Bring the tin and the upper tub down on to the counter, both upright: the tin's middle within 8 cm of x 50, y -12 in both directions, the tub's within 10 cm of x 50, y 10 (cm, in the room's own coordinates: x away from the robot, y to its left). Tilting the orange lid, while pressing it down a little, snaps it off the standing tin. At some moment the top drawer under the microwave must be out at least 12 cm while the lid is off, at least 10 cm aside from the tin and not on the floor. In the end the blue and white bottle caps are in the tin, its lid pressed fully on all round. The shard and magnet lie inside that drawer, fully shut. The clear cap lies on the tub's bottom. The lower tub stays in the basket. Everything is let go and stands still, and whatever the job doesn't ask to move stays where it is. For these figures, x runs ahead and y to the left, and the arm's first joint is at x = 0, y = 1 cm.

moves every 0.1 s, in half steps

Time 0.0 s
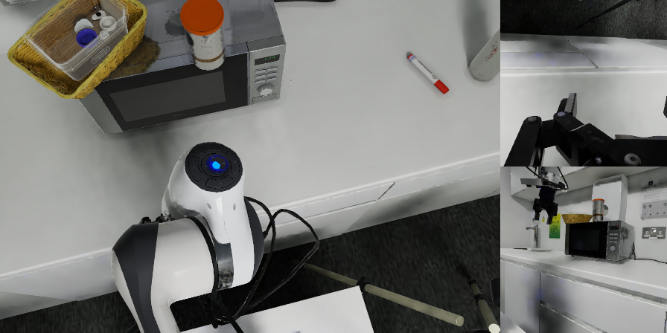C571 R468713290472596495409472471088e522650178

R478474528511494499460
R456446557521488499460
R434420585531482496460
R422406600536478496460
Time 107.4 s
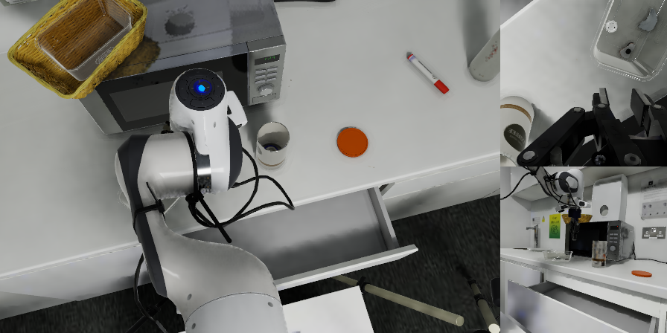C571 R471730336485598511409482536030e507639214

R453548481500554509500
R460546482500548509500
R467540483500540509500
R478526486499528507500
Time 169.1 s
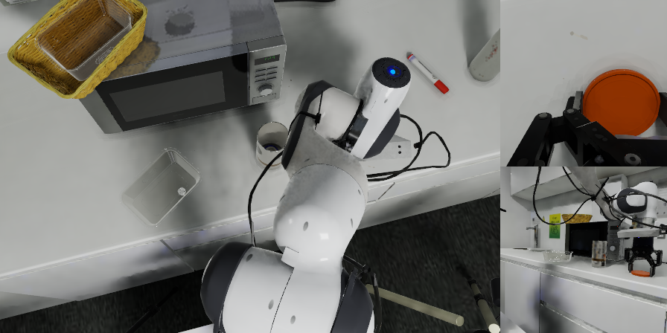C571 R565764354500600500400500494076e514650256

R501506502500500500485
R501506502500500500485
R501506502500500500485
R501506502
R501506502
R501506502
R500506500
R500506500
R500506500
R500506500
R500506500
R500506500
R500506500
R500506500
R500506500
R500506500
R500506500
R500506500
R500506500
R500506500
R496464500
R493420499
R488376497
R482340491
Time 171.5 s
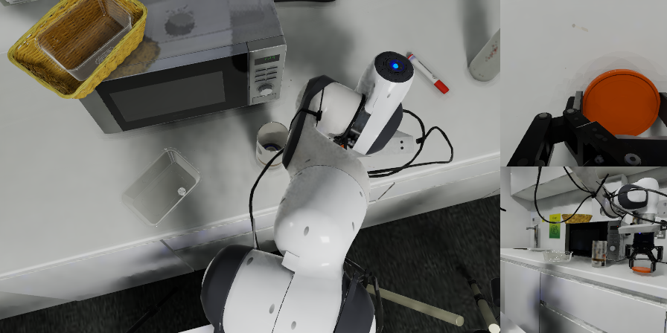C571 R564758355499600501400500493076e514649254

R480320485
R482362482
R485366478
R474374475494504496490
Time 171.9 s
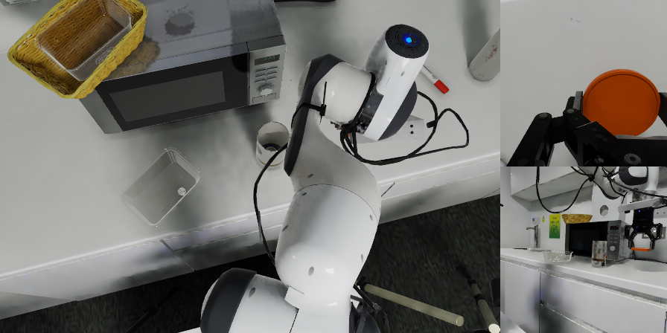C571 R562738356498600503400498492076e514645246

R463364474493504495490
R440382471493504495490
R423404469494504496490
R418432464494504496490
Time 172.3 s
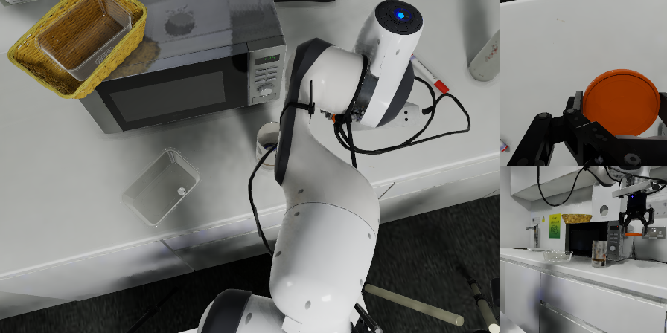C571 R553724355498600502400498491076e514643240

R415458461494504496490
R413476458496506495490
R413486453496506495490
R409490450496506495490
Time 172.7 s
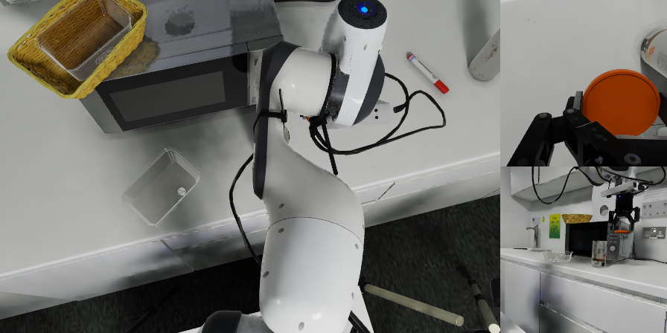C571 R539721353498600501400498491076e513642236

R411490450497504495490
R417490453498504496490
R442488459500504496490
R455488462500506496490
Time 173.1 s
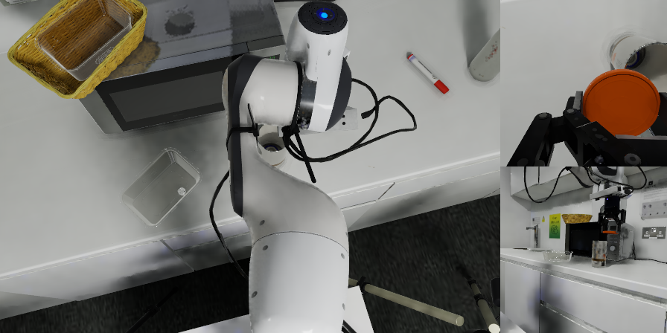C571 R525722350498600500400498491076e512641231

R466488466500506496490
R470490470502506495490
R472490474502504495490
R477490476501504493490
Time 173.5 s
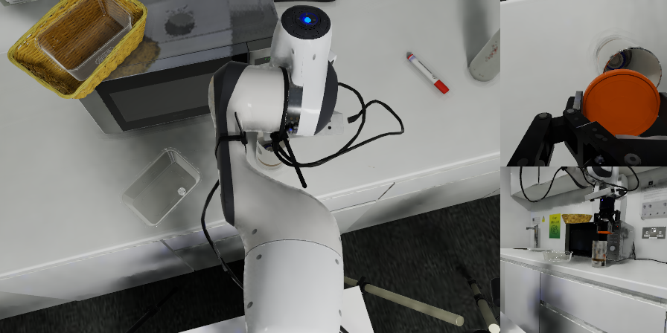C571 R520722348497600500400497491076e512641229

R482488476501504493490
R487488477502504495490
R490486478502506495490
R490486478502506495490
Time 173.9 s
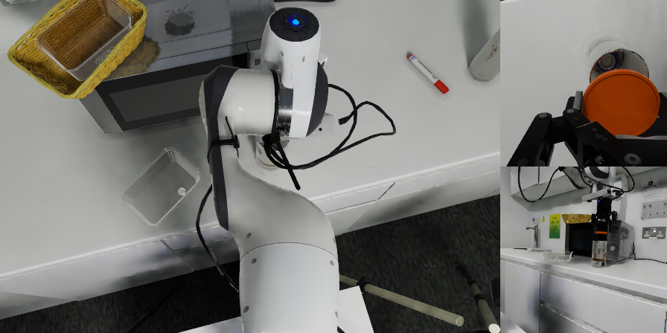C571 R516722348498600499400498491076e511640228

R490486478502506495490
R495488480502504495490
R499488480502504495490
R507488481502504495490
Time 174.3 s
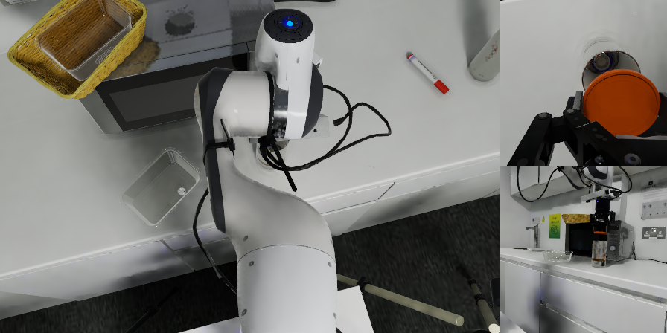C571 R514722347498600499400497491076e511640228

R509486482502504495490
R507486483502504495490
R507486483502504495490
R507486483502504495490
R507486483502504495490
R507486483502504495490
R506488484500504496490
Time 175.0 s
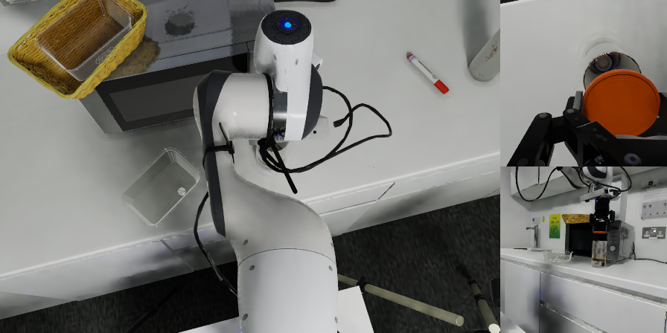C571 R515722347499600500400499492076e512640227

R505492487
R505496491
R506500495
R505502497
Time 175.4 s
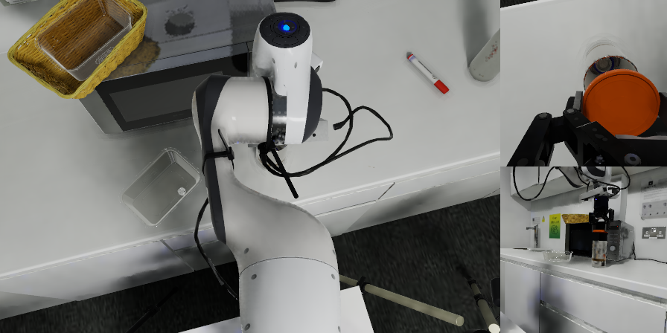C571 R515720345500600501400500493076e512640225

R505502497
R504502498
R504502498
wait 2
R503522496
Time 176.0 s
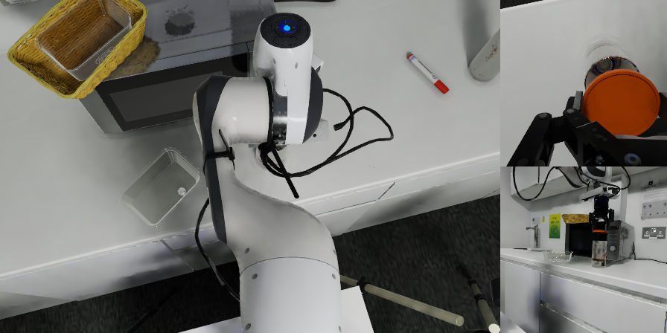C571 R515721345500600500400500493076e512640225

R502542495
R500540496
R500546500
R502544504
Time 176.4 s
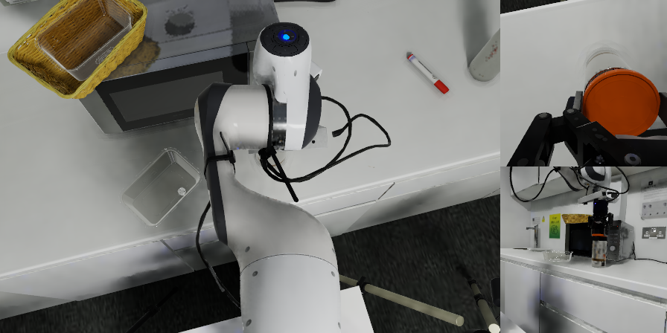C571 R515725343500600499400500493076e512640225

R502536508
R502532508
R503528510
R502528513
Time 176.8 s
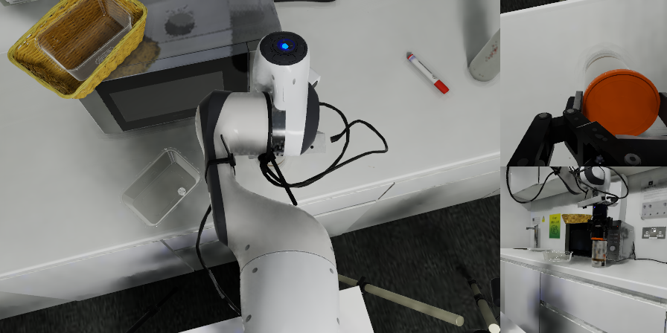C571 R515730343500600499400500493076e512640225

R502526513
R502526508
R502528508
R503528510
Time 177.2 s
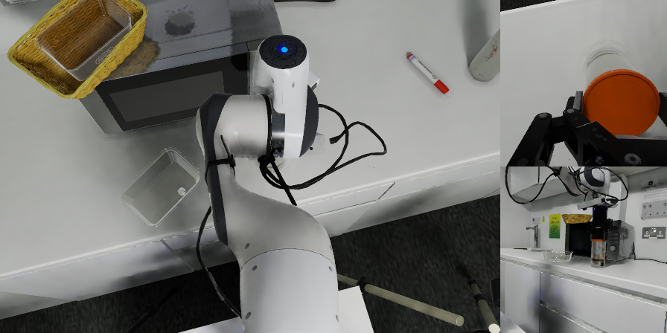C571 R515732343500600499400500493076e512640225

R503530510
R503530510
R503526510
R502524508
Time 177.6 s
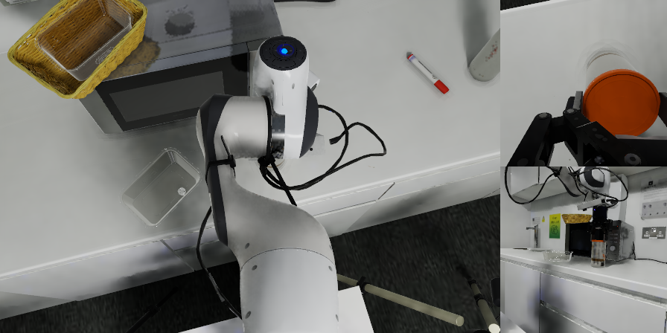C571 R515733343500600500400500493076e512640225

R502524508
R502524508
R501524506
R501524506
R501524506
R501524506
R501524506
R501524506
R501524506
R501524506
R501524506500500500514
R501524506500500500512
R501524506500500500512
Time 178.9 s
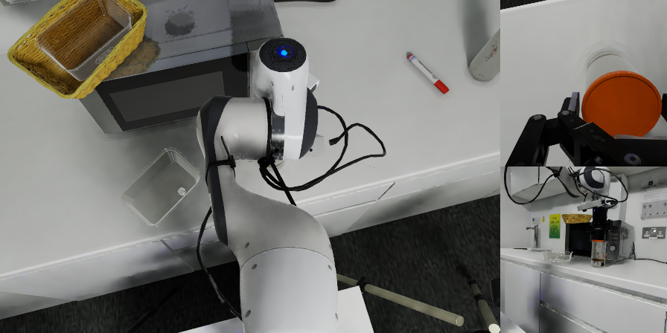C571 R515734343500600500400500493085e512640226

R502518508500500500505
R503504510
R502496508
R501492506
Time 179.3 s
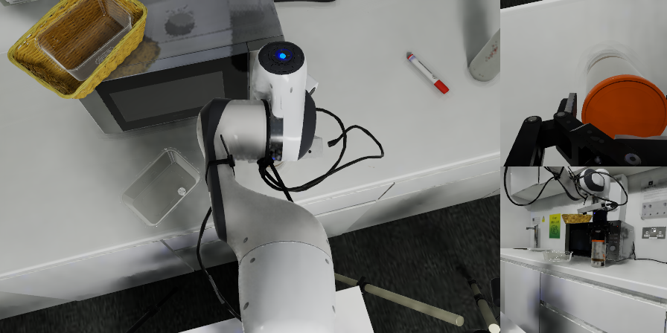C571 R515737343500600499400500493088e512640227

R501492506
R501492506
R501492506
R501492506
R500470504
R499448503
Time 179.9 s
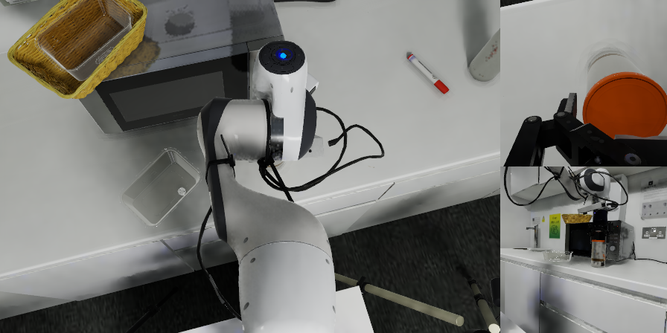C571 R515736344500600500400500493088e512640227

R500424496
R501408484
R502398472
R505394464
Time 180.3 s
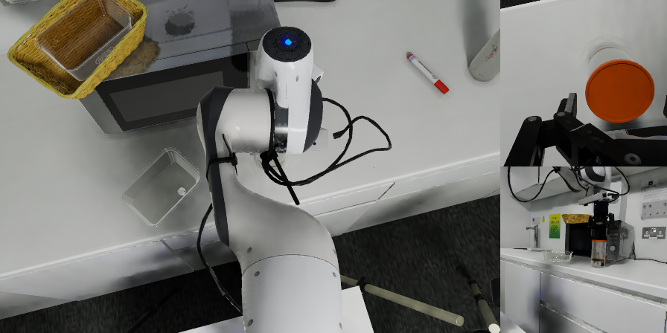C571 R516725344499600501400499494088e513640224

R505422469
R501450475
R500478482
R500492487496500495500
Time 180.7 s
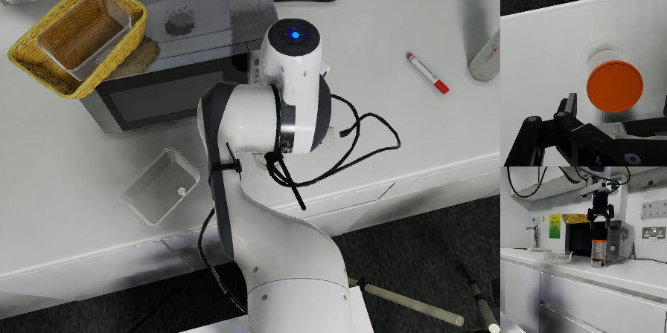C571 R516717342498600502400499493088e514640220

R499496489496500495500
R499496489496500495500
R499496489
R499496489
R499496489
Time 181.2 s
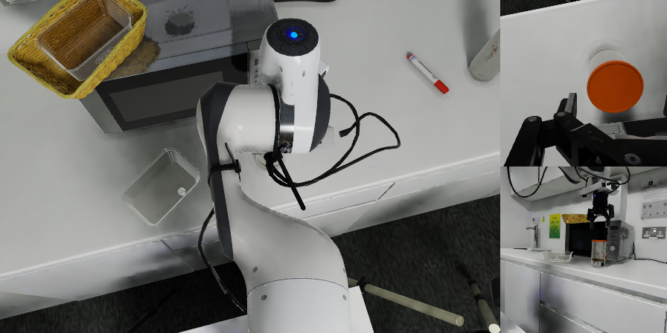C571 R516718342499600502400499493088e514640220

R499496489
R500496491
R502494495
R503494496
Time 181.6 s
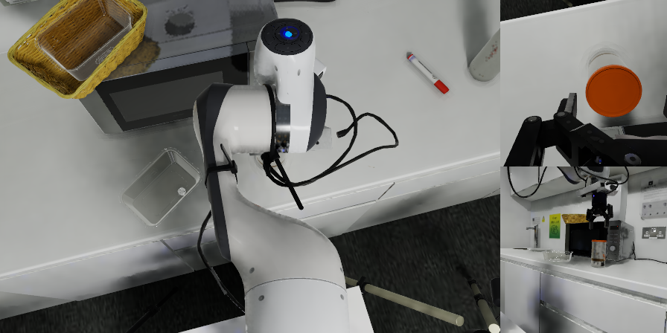C571 R516718341500600500400500493088e514640220

R504494498
R503494501
R503494501
R503496501
R502496499
R502496499
R502496499
R503496501
R503496501
R503496501
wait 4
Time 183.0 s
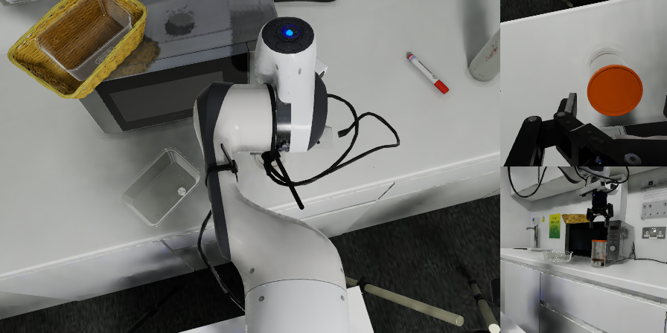C571 R516717341501600500400501494088e514640220

hold
hold
hold
hold
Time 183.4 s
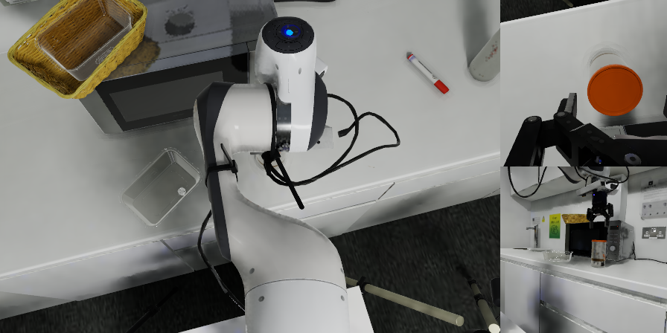C571 R516717341501600500400501494088e514640220

hold
hold
hold
hold
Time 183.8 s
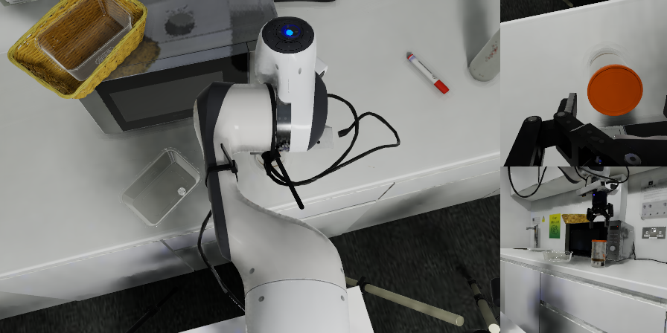C571 R516717341501600500400501494088e514640220

done
